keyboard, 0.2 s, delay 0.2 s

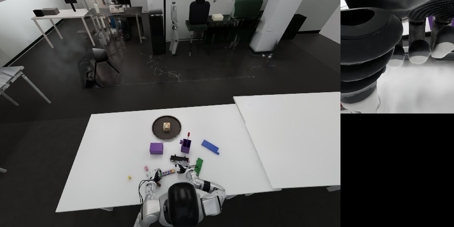R 32 1041 333, -47 88 -11, 26 2 -96, 33, tips -8 -78 132, -9 -124 132, 4 -79 86, 19 -84 84, 33 -87 74. L -85 1045 298, 55 81 20, -29 -3 96, 19, tips -10 82 132, -13 113 133, -1 79 85, 14 83 83, 28 83 77. Camera 1062, -1 77 64, 100 2 0

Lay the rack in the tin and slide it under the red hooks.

R> d23 r13 w12 k1 e5 z30 thumb 0 1 0 index 0 -2 0 L> f1 s1 e3 x19
